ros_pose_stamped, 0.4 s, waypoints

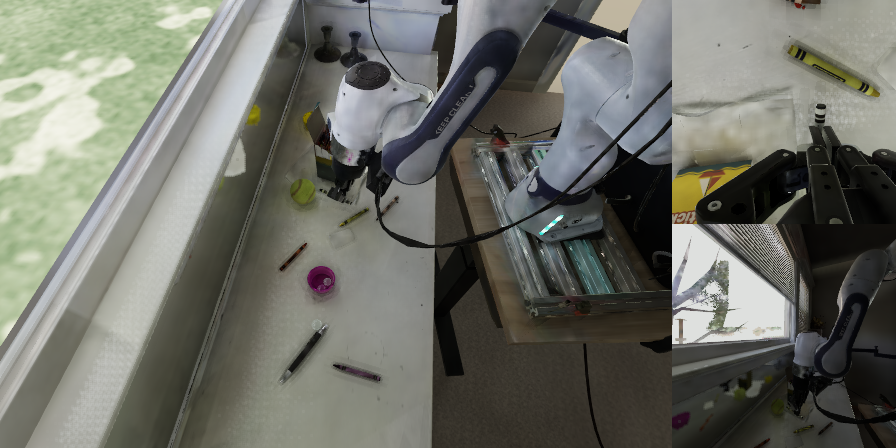R 476 -42 42, 11 -5 -99, 52 85 1, 6. Camera 517 452 721, -3 -52 -85, -100 6 0
pose: {position: {x: 0.4761, y: -0.0416, z: 0.0425}, orientation: {x: 0.270, y: 0.961, z: -0.010, w: 0.061}}
gripper: {position: 0.0062}

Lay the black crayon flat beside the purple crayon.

pose: {position: {x: 0.4614, y: -0.0378, z: 0.0502}, orientation: {x: 0.275, y: 0.960, z: -0.013, w: 0.052}}
gripper: {position: 0.0000}
